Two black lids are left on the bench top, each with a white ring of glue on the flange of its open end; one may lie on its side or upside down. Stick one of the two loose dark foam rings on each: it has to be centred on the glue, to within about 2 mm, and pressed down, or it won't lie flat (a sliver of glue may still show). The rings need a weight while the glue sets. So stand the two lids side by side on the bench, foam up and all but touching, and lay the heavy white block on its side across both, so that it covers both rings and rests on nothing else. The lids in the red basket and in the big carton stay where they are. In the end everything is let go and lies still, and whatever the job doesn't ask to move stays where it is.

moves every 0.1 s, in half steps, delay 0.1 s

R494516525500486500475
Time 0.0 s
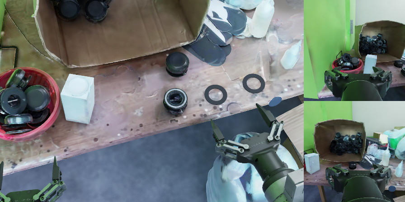C564 R540702342466524591594502534103e590686187 L435705318489524597599499511104e461686156

R487532549502472500475
R500528544502480498481e570512571
R500532544500480498495e567506575
R487536551500470500500
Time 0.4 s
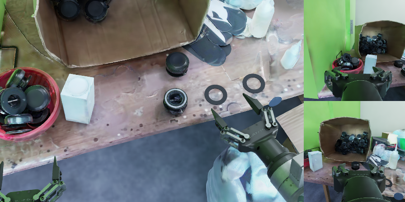C564 R537706349453523585588502548079e598689198 L435705318489524597599499511104e461686156

R498526542502480498500
R502528542502482498500
R489534547502470500500
R494542564500468498500
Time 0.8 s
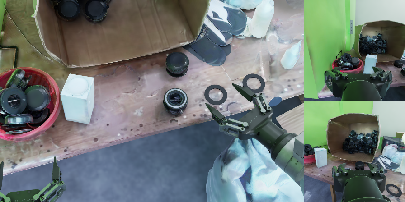C564 R535711357438522575577502564079e606690214 L435705318489524597599499511104e461686156

R496546566500472498500
R495536554500480500500
R497540554500480500500
R491540555500472500500
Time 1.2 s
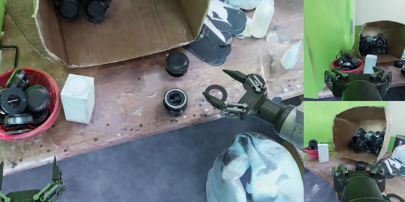C564 R532718368424521562563501577079e609692235 L435705318489524597599499511104e461686156

R499532550500480500500
R501532548500482498500
R492538543500476500500
R498530546500480500500
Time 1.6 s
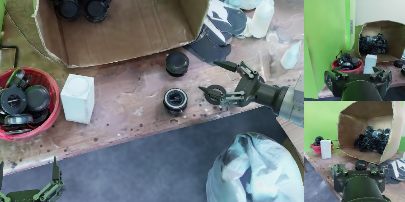C564 R530724377414520547548500588079e607691253 L435705318489524597599499511104e461686156

R495532534498490500500
R488530521498494500500
R485524515
R489518513500498500500
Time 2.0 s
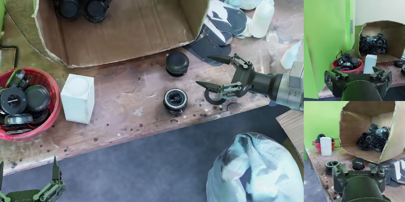C564 R528729383411520540541501591079e602690266 L435705318489524597599499511104e461686156

R489516509500496498500
R491514507
R491510509
R491512505500498500500
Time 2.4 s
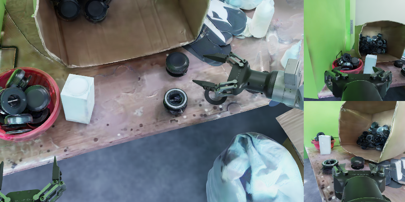C564 R527732385410521539540500592079e599689270 L435705318489524597599499511104e461686156

R489512505
R495508506
R496504500
hold
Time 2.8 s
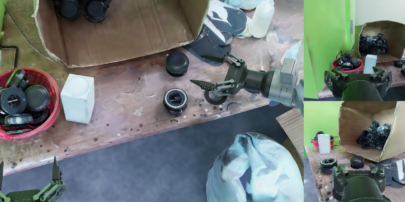C564 R525734386410521538539501592079e597689273 L435705318489524597599499511104e461686156

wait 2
R473506513
R447512529502502500500
R434510536502506502500
R453510526
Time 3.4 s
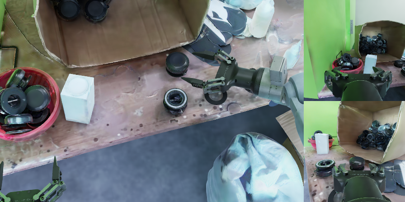C564 R518735390410521539540500592079e593689276 L435705318489524597599499511104e461686156

R468508515
R487504511500500500466
R496502504500500500466
R502502502500500500476
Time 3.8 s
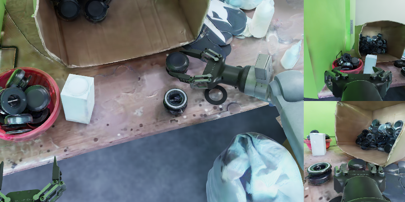C564 R513736392411520540541500591065e588689278 L435705318489524597599499511104e461686156

R502500500500500500485
R502500500500500500485
R500500500500500500485
R501452492
R500406484
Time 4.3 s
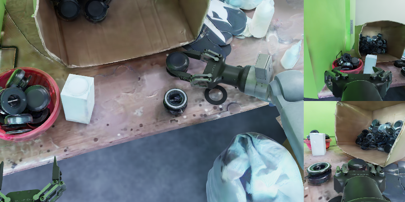C564 R513735392411521540541501591061e589690277 L435705318489524597599499511104e461686156

R481406470506508503490
R458438456508516505490
R446468439503516506490
R465474463504510504490
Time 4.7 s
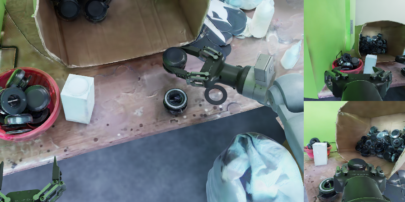C564 R509723386414519548549500587061e594694264 L435705318489524597599499511104e461686156

R467478465504510504490
R462484460504518504490
R443488442503518506490
R460486458501512506490
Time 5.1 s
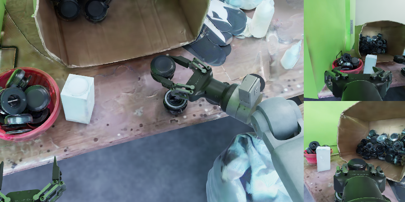C564 R501720378419515557558499582061e592698251 L435705318489524597599499511104e461686156

R462486460502512504490
R458486456504518504490
R441486440503518506490
R460488458501512506490e496502459
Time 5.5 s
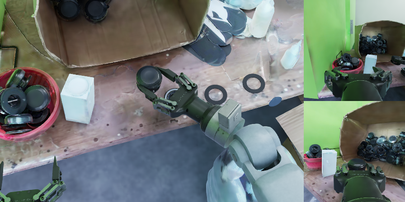C564 R493718370426512567567499574061e588701240 L435705318489524597599499511104e461686156

R482488480533500473490e541488510
R500494498566492436490
R496492500575488429490
R496494500575486429490
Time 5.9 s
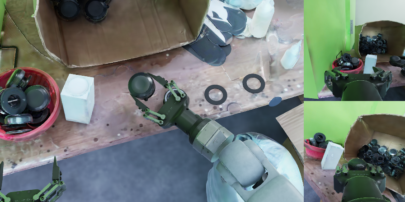C564 R490717366429511570561459568061e593700239 L435705318489524597599499511104e461686156

R496496498575486429490
R498496500575488429490
R496498500573488429490
R500498502573488429490
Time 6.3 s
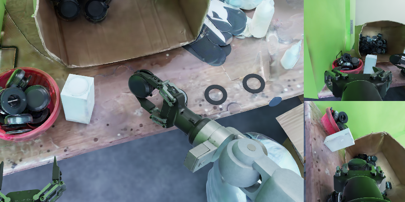C564 R490717366429511569517407532061e603694247 L435705318489524597599499511104e461686156

R500494502575488429490
R498494500575488429490
R496494500575488431490
R498494500575488429490
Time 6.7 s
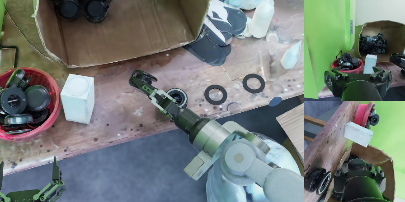C564 R490717366428511569464410477061e610688256 L435705318489524597599499511104e461686156

R500498502573490429490
R498496502575490429490
R496494500575488429490
R498494500573488429490
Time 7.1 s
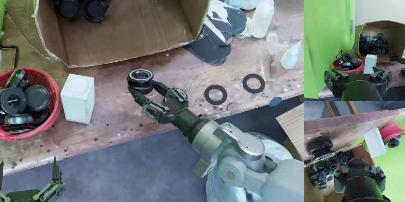C564 R490717366429511569432465435061e614683264 L435705318489524597599499511104e461686156

R489510493542506458490e486512503
R476530482509524491490e454546473
R467546467498530504490
R476542476498528502490
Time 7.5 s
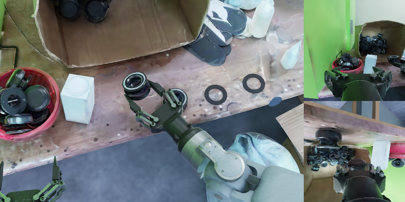C564 R486721363440510580420501440061e609686264 L435705318489524597599499511104e461686156

R485530485498516500490
R493528493498506500490
R500530500e491502511
R498530498e492498515
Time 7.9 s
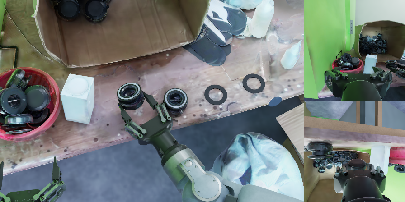C564 R484726361446511584416500446061e603691261 L435705318489524597599499511104e461686156

R498522500
R500516502502502500490
R496514500
R496516498
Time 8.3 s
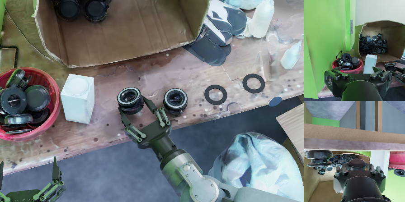C564 R484731361447511584416500446061e601691263 L435705318489524597599499511104e461686156

R498516498e497496514
R498514498e496494518
R500506502
hold
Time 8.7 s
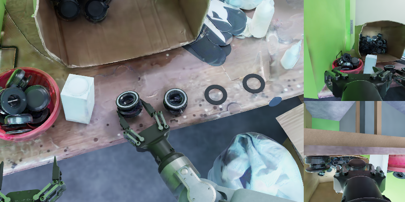C564 R483734360447511584416500446061e600691264 L435705318489524597599499511104e461686156

hold
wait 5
R500504500
R500508500500502500490
R500512500
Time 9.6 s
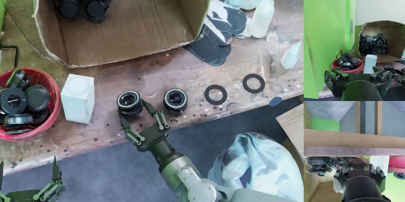C564 R484734361447510584415500447061e600691264 L435705318489524597599499511104e461686156

R496512498
R498510496498500500520e499496510
R496504496498500500520e501496510
R498498500500498500517
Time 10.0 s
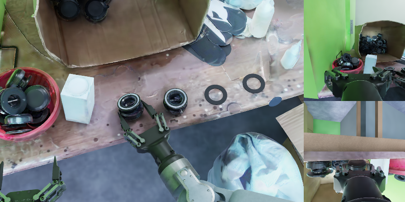C564 R484736361448511585415500448069e599691265 L435705318489524597599499511104e461686156

R498498500500498500505
hold
R496500498
hold
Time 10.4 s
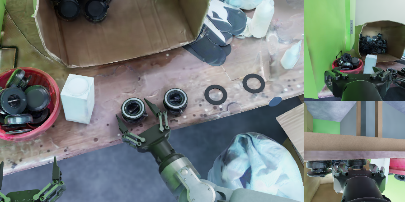C564 R484736361448511584415500447080e601690265 L435705318489524597599499511104e461686156

R513472473
R529446447
R527436450500486500500
R511438465500472502500
R511434485502468500500
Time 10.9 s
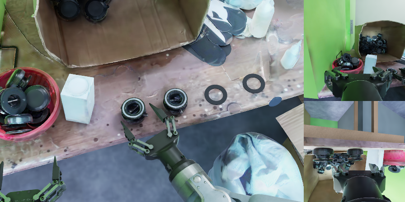C564 R488727353442512580419499441080e610685264 L435705318489524597599499511104e461686156

R507430489502468500500
R502452498471486533500
R502480502438504562500
R498494498429512573500
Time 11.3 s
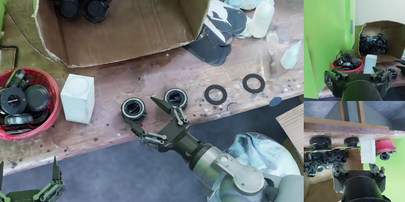C564 R489718351429512569431476432080e620676266 L435705318489524597599499511104e461686156

R502496502429512573500
R502498502427512573500
R506502505427512569500
R502502500427510571500e483534446
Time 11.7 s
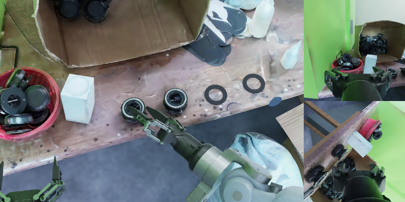C564 R489717351428511569457415469080e619680259 L435705318489524597599499511104e461686156

R502500502427512571500e479536442
R506502503425514571500
R504498500427512573500
R504496500427512573500
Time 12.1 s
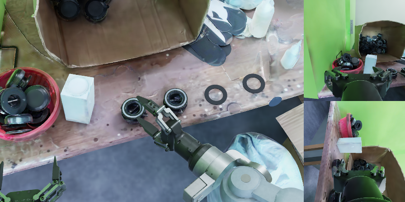C564 R489717351428511569508403524080e615687249 L435705318489524597599499511104e461686156

R504500502427512571500
R504502502427512571500
R504502502427512573500
R504502502427512571500
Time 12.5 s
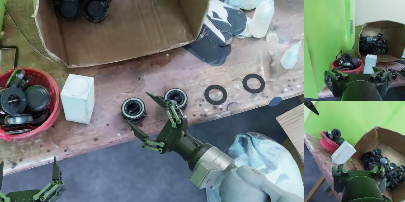C564 R489717351428510569555448565080e609692240 L435705318489524597599499511104e461686156

R504502502427512571500
R531508511451508531492e489506471
R560516522475502494492e524486496
R570506529484500482494
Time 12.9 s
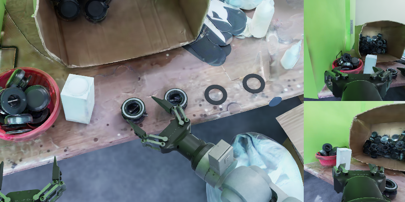C564 R492719352429516568569501572076e605694233 L435705318489524597599499511104e461686156

R566508526484500480500
R566506526484500480500
R564506526486500483500
R564506528486500483500
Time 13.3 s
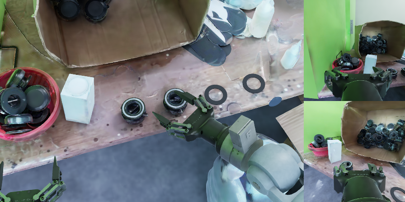C564 R507722357433536565569500572073e614689238 L435705318489524597599499511104e461686156

R568510529484500480500
R566506528484500482500
R564506526484500482500
R568510529484500480500
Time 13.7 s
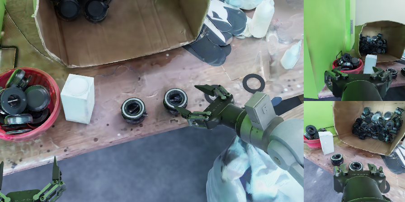C564 R518724361437551559569501572073e619684244 L435705318489524597599499511104e461686156

R567510531484500480500
R567510531484500480500e537450556
R572512529484500480500e540440560
R572514529484500480500
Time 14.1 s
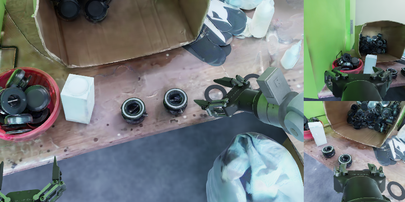C564 R533727367446567551569500573073e626673256 L435705318489524597599499511104e461686156

R568516527482500482500
R574516529482500478500
R577514532484502476500e533380579
R575512531484502478500
